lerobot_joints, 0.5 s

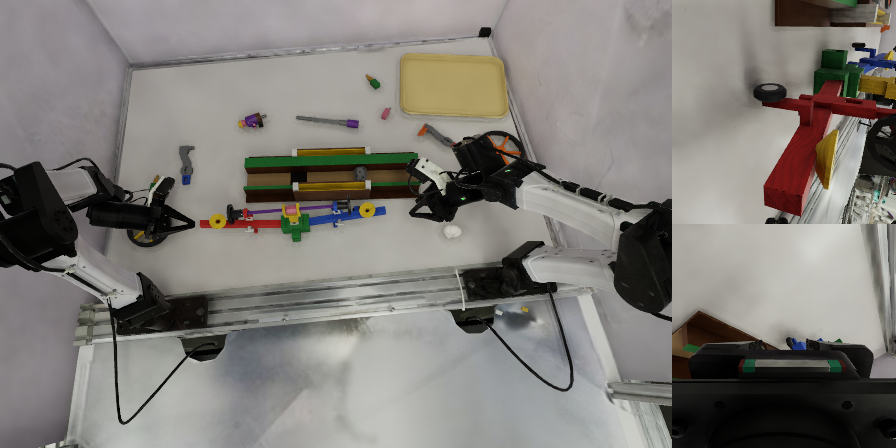R joints 28 67 32 -27 -32 -12, 181 -204 90, 10 65 -75, -76 53 36, 40. L joints 20 102 45 -66 53 39, 199 329 74, -3 -86 -50, -2 -50 86, 0. Camera -145 5 885, 36 -2 -93, -9 -100 -2
{"right_j1.pos": 27.9, "right_j2.pos": 67.2, "right_j3.pos": 31.5, "right_j4.pos": -26.8, "right_j5.pos": -31.9, "right_j6.pos": -12.4, "right_grip.pos": 43, "left_j1.pos": 19.6, "left_j2.pos": 102.2, "left_j3.pos": 44.7, "left_j4.pos": -65.8, "left_j5.pos": 53.5, "left_j6.pos": 39.0, "left_grip.pos": 0}

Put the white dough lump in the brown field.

{"right_j1.pos": 31.0, "right_j2.pos": 62.4, "right_j3.pos": 37.4, "right_j4.pos": -59.9, "right_j5.pos": -5.2, "right_j6.pos": 32.6, "right_grip.pos": 70, "left_j1.pos": 19.6, "left_j2.pos": 102.2, "left_j3.pos": 44.7, "left_j4.pos": -65.8, "left_j5.pos": 53.5, "left_j6.pos": 39.0, "left_grip.pos": 0}
